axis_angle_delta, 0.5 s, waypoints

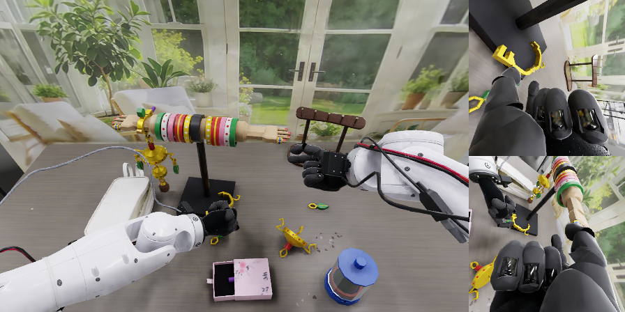R 519 -144 293, 60 79 10, -20 4 98, 22, tips -16 -137 204, -5 -158 197, -10 -117 108, 4 -115 106, 15 -113 97. L 509 31 58, 70 15 -70, 22 -98 1, 26, tips -15 140 197, -4 161 185, -8 129 111, 4 125 96, 20 119 86. Camera 87 -21 690, 73 2 -68, 2 -100 -1

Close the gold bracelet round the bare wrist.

right position: 0.0 0.0 0.0; rotation: 0.47 -0.67 -0.57 0.1; gripper: 2.4; thumb: 0.0 0.0 0.0; index: 0.0 0.0 0.0; middle: 0.0 0.0 0.0; little: 0.0 0.0 0.0
left position: -0.1 -0.1 -3.0; rotation: 0.27 0.96 0.01 1.0; gripper: 2.8; thumb: 0.0 0.0 0.0; index: 0.0 0.0 0.0; middle: 0.0 0.0 0.0; ring: 0.0 0.0 0.0; little: 0.0 0.0 0.0
